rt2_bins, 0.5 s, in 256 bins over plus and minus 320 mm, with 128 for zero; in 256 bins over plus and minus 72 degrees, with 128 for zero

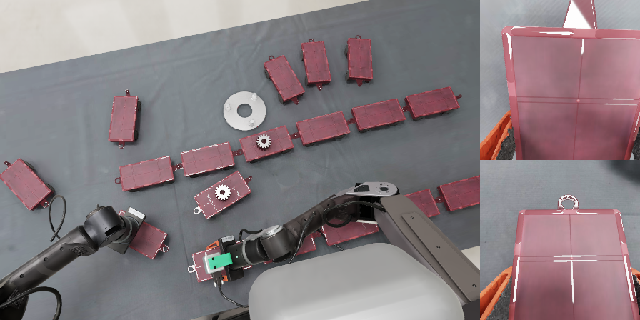R 210 153 36, 0 71 -70, 100 -1 0, 75. L 343 347 46, 4 6 -100, 75 -66 -1, 75. Camera 214 82 923, 28 -8 -96, -26 -97 0

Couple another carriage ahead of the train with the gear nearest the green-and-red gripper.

0 128 128 128 128 128 128 96 113 126 129 128 128 42 98
